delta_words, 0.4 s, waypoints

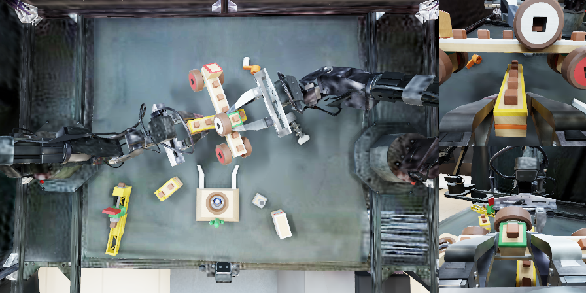R 29 535 86, -92 13 -36, -37 -1 93, 30. L -57 604 81, 87 39 31, 34 -1 -94, 31. Camera 700, -2 100 4, 100 2 0

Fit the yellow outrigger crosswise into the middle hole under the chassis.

R down 11 near 2 tipnear 2 close 30 L left 3 down 12 away 1 tipaway 0 close 31
